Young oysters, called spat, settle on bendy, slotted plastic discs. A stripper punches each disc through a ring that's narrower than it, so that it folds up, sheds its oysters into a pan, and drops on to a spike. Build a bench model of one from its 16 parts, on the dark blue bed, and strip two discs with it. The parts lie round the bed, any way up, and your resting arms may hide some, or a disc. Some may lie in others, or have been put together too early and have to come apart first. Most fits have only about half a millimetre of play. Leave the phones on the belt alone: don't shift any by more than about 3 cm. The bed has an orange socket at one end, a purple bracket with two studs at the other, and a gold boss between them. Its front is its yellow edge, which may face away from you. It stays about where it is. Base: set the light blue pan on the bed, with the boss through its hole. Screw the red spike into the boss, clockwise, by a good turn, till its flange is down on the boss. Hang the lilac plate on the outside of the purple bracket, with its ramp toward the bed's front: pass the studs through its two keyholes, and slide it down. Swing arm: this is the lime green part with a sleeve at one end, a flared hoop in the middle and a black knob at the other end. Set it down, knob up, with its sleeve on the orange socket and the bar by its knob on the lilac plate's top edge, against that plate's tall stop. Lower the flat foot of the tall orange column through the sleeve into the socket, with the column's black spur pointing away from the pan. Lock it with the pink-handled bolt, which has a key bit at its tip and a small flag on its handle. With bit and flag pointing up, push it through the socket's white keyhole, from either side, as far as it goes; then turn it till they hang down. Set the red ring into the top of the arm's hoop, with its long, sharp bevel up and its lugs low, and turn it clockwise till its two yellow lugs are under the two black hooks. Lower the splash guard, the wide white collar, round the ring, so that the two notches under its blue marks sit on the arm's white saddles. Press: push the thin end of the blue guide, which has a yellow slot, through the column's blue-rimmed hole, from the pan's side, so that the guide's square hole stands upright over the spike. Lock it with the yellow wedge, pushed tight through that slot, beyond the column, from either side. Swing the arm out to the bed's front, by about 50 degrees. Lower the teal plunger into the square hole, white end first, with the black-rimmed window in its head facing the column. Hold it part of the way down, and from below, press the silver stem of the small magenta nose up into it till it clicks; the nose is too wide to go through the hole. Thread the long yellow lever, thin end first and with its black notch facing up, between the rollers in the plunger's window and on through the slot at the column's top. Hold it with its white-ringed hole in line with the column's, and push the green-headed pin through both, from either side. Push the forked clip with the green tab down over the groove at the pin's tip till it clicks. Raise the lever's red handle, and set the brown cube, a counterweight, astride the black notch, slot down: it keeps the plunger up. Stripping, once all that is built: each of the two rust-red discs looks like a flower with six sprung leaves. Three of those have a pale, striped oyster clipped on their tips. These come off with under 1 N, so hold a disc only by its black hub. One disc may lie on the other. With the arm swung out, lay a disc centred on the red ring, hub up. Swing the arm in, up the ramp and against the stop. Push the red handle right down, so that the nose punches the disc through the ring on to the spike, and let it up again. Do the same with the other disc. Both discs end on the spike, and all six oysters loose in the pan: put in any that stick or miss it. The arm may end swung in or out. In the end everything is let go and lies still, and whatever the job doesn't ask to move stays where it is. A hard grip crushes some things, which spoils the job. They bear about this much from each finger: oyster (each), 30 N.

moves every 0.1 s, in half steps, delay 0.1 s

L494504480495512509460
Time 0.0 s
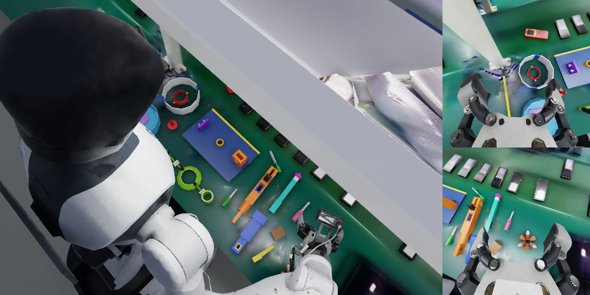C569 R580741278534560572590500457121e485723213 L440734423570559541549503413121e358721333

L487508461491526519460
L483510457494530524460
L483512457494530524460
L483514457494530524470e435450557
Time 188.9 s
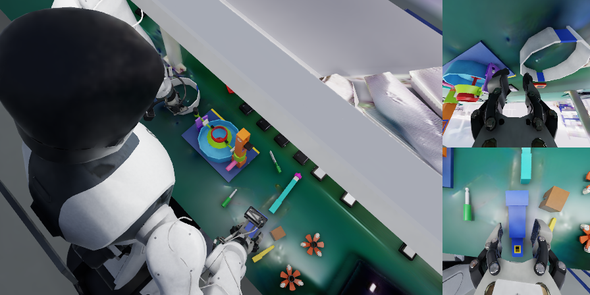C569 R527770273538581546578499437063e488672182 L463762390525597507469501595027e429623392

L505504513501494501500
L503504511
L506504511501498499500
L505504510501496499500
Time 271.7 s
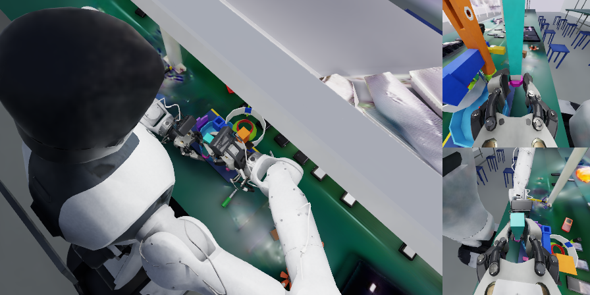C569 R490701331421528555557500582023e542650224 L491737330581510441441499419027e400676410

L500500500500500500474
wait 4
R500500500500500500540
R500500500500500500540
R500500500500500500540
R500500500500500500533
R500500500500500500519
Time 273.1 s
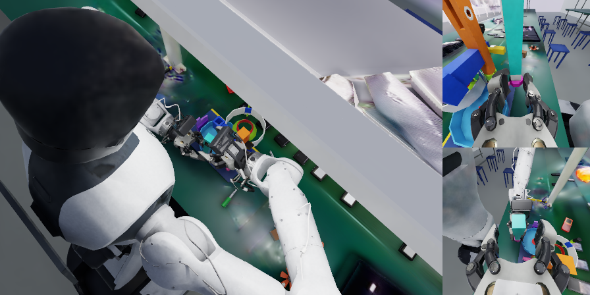C569 R490701331421528555557500582080e542648224 L491737330581510442441499419027e400676410

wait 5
R500498500484506496500
R500498500470512491500
R500496500467512488500
R503496500469514490500
R504496498467516491500
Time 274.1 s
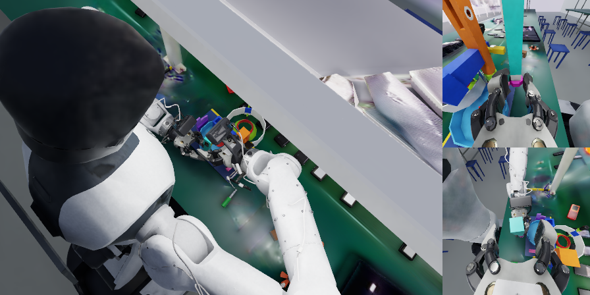C569 R490700331429544554566516574080e539639225 L491737330581510442441499419027e400676410

R503496497467518491500
R503498500467518491500
R501500499469518493500
R504500498470520491500
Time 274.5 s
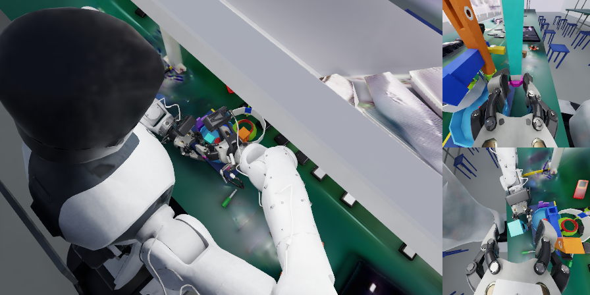C569 R490699331438560551576530558080e534626229 L491737330581510442441499419027e400676410

R504500498470522491500
R504500498470524491500
R504500498471524492500
R504498498473524491500
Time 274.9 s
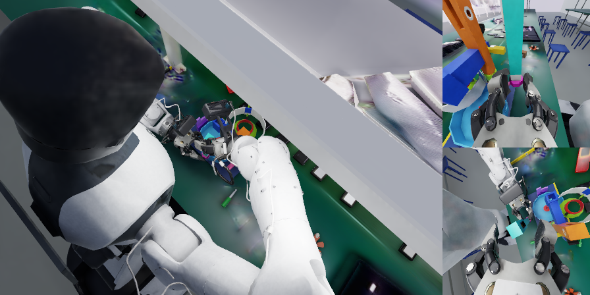C569 R491699331449573546586537536080e526614233 L491737330581510442441499419027e400676410

R503498500474524490500
R501498499476526491500
R503500500476528491500
R503500500477528489500
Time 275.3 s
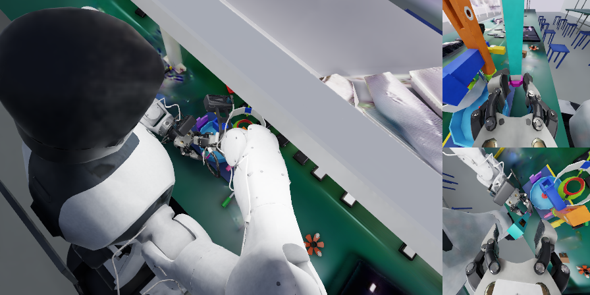C569 R491699330462583540592537510080e518606238 L491737330581510442441499419027e400676410

R503498500478528488500
R504498501481530488500
R504498501481530488500
R503498500483530489500
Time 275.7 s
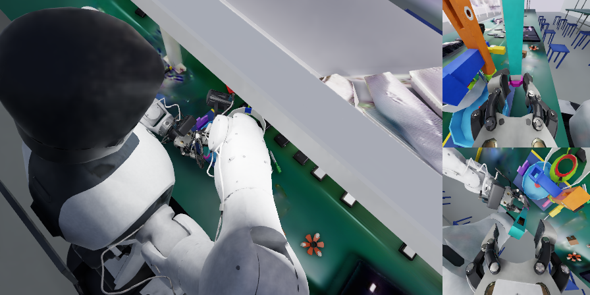C569 R492699330477591534594530483080e509600242 L491737330581510442441499419027e400676410

R504498501484530488500
R504498501485532486500
R503498503485532486500
R503498503488532486500
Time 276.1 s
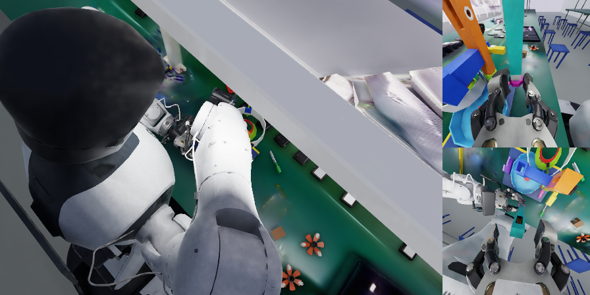C569 R492699330491596526588520457080e501596247 L491737330581510442441499419027e400676410

R506498503490534485500
R504498501494518492500
R502498504
hold
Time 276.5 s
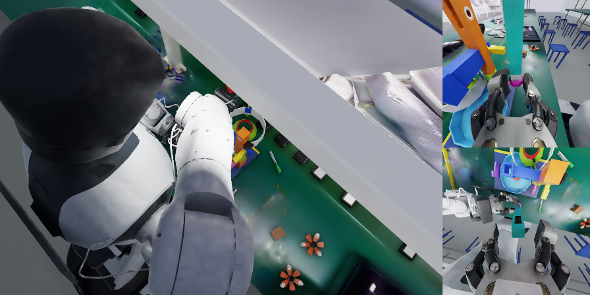C569 R492699330500597523582513444080e495594251 L491737330581510442441499419027e400676410

hold
hold
R501502499500500500464
R500504497500500500464
R501506496500500500475
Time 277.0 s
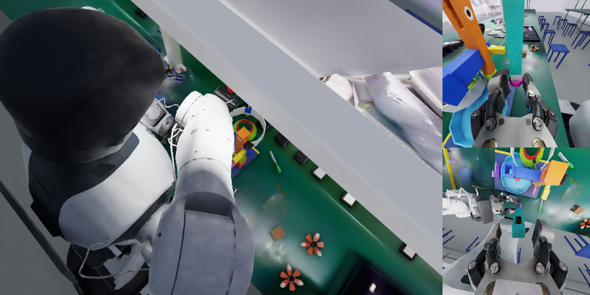C569 R493699330500597523582513444051e495594251 L491737330581510442441499419027e400676410

R501506496500498500493
R500504497500500500460
R500502500500500500460
R500502500499500499468
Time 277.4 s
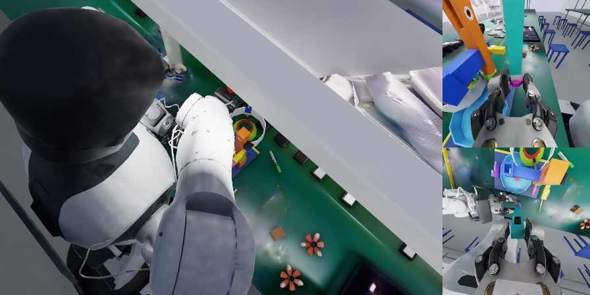C569 R493700330500597523582513445026e495594251 L491737330581510442441499419027e400676410

R501502499499500499475
R501500499500500500475
R501500499500500500475
R493500502497500494490
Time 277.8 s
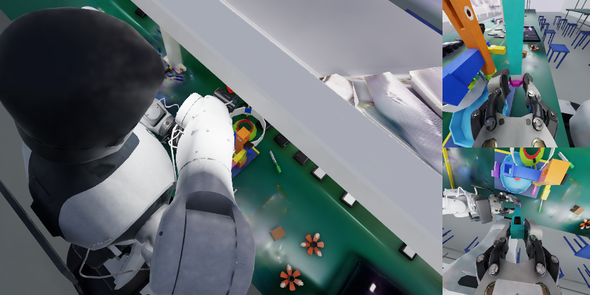C569 R492700330500597523583513445026e494594251 L491737330581510442441499419027e400676410

R489500503494500489490
R490500505495500490490
R496496502
R500492500
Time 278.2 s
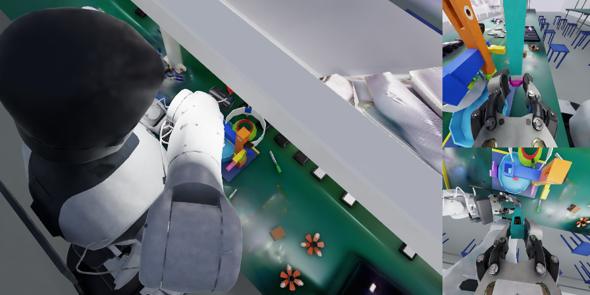C569 R491700331505598520583507444026e492593253 L491737330581510441441499419027e400676410

R501488499
R503488500
R501486501 L500504503
R501486501 L500504503
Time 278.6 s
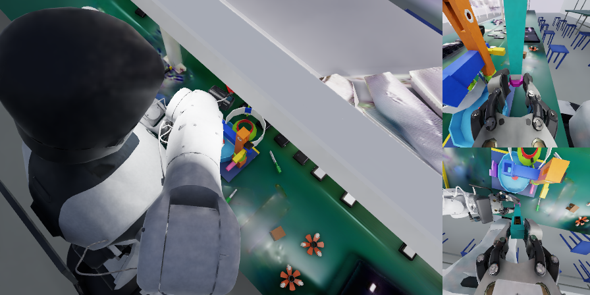C569 R491698330505598519583507444026e492593252 L491736329580509441441499419027e401676410

R500490503
R500494503
R500496503
hold
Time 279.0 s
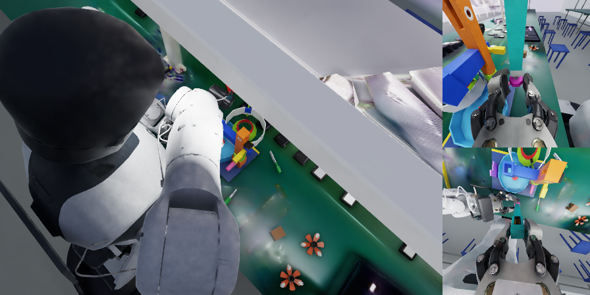C569 R491697330506598520583507444026e491593251 L491737330581510442441499419027e400676410

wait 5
R501490501
R503480500
R503474500
R501474499
R505482513500484500490
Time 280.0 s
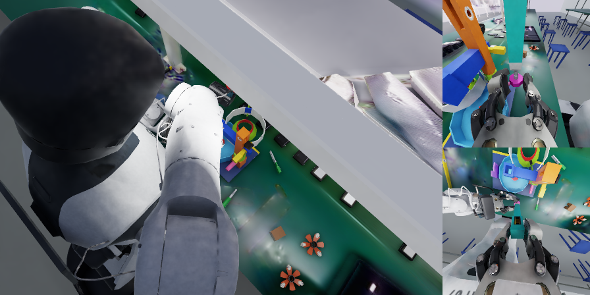C569 R491693330506598520583506444026e492593250 L491737330581510442441499419027e400676410

R506490525499468499490
R505496530497464500490 L496502521499484499490
R504498528499464501490 L494502544497468497490
R505500527499464501490 L489506550496462496490
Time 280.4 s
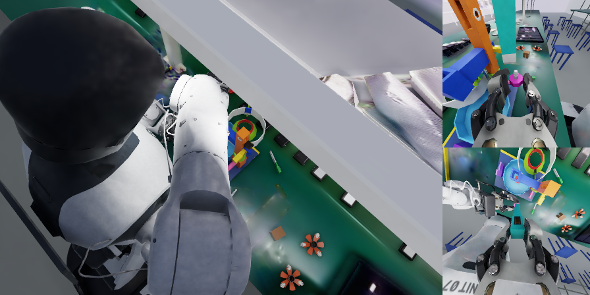C569 R493691335502598520594505467026e496594252 L491737335587508451451500413027e397678410

R507500528497464500490 L490504548496462496490
R507500528497466500490 L490508548496462499490
R507500528499464499490 L490506548497462497490
R507500528499464499490 L487508549497462497490
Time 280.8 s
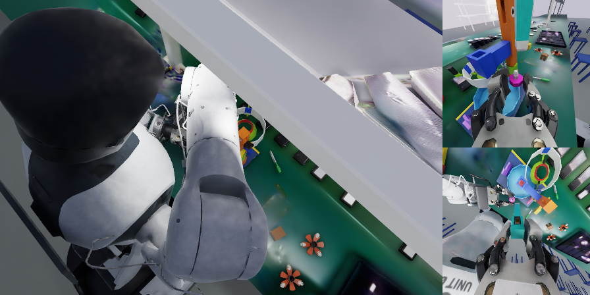C569 R495690341498598519600503494026e500595258 L489738346597505477477499403027e390684408

R504500528497464500490 L489510547497462497490
R504502528497464500490 L490514548498464496490
R505502530500464500490 L490516548498464496490
R507504528500464500490 L494512527499478499490
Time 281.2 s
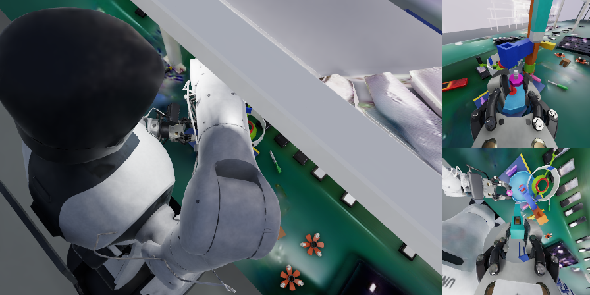C569 R496689347494598518598502521026e505598264 L488740357600501504504499400027e386690405

R505504527499464499490 L497506503497494500490
R504504528499464499490
R505502530499464499490
R505504527497466500490
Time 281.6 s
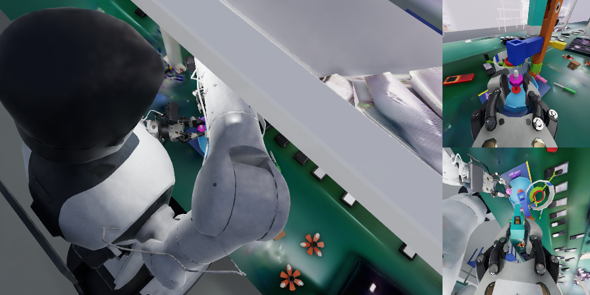C569 R498689353491598515589501546026e508600269 L487740357600502507507498400027e385692403

R504506523499472501490
R502506518500478500490
R499504510500488500490 Le489506495
R499504507500490500490 Le487508493
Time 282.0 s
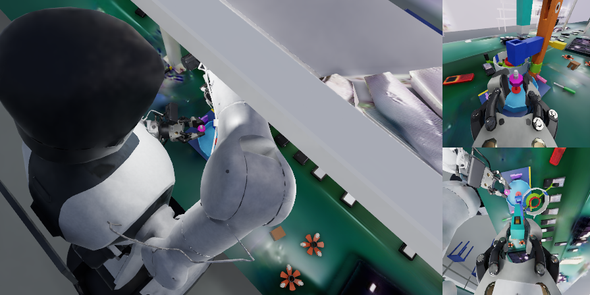C569 R499689357489598514580500559026e511603274 L487740357600501507507498400027e384693403

R500504508500486500490
R499506510499486501490
R499506510499486501490
R500506508499486499490
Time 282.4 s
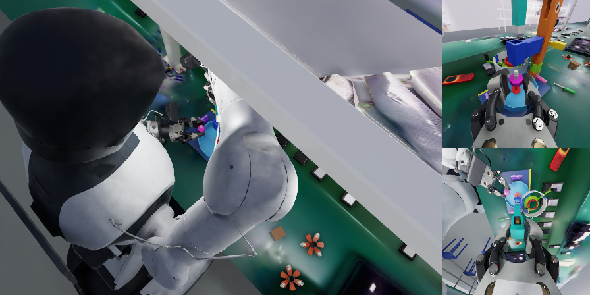C569 R500690359488598513574500567026e512604276 L487740357600502507507497400027e383693403

R499504507499490499490
R497504503
R497504500
R499504499
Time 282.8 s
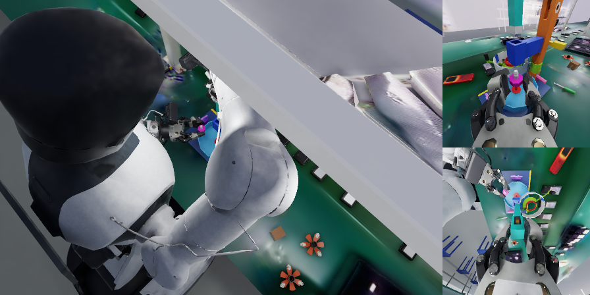C569 R500690360488599512572500570026e512605277 L487740357600502507507497400027e383693403

R499502499
R497502500
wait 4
R497506497
R496510499500500503490
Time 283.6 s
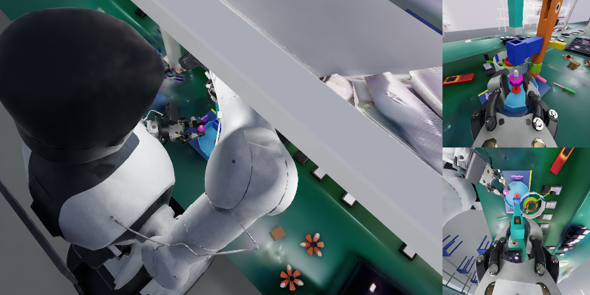C569 R499690360488599512571500570026e512605278 L487740357600502507507497400027e383693403

R497508497
hold
hold
hold
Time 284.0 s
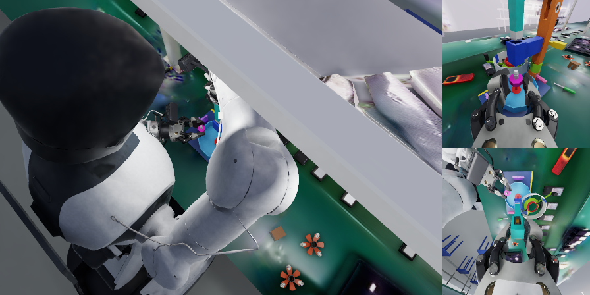C569 R499691359487598512571501570026e513605278 L487740357600502507507497400027e383693403

hold
R501502501
R501504501
R501504501
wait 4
R500508500
R500512500
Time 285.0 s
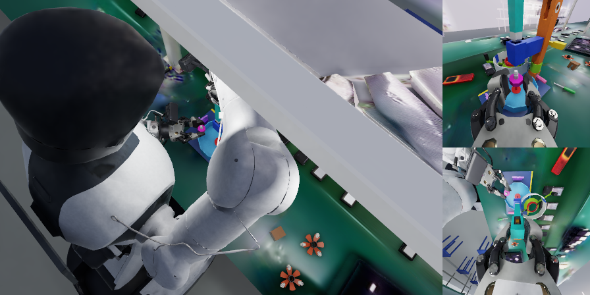C569 R499692360487598512571501570026e513606278 L487740357600502507507497400027e383693403

R500510497
R500510497
R499512499
R499514499
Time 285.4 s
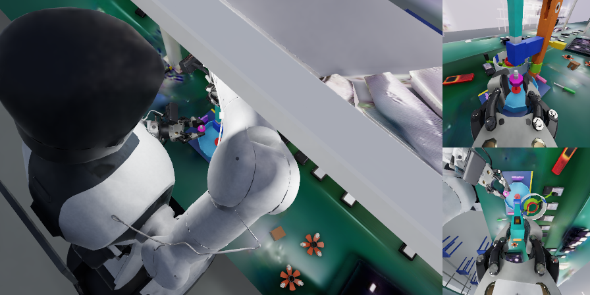C569 R499694359487598512571501570026e513606278 L487740357600502507507497400027e383693403

R499512499
R499506499
hold
hold
